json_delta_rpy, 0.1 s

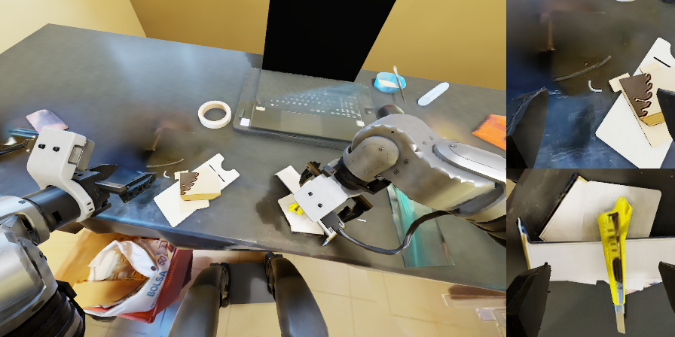R 236 -149 63, -10 9 -99, 85 52 -4, 80. L 289 210 99, 73 -22 -65, -24 -97 6, 80. Camera 153 3 381, 45 -6 -89, -4 -100 5

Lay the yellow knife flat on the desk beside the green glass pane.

{"right": {"position": {"x": 1.1, "y": 0.4, "z": -1.2}, "rotation": {"roll": -1.1, "pitch": -0.6, "yaw": 1.7}}}
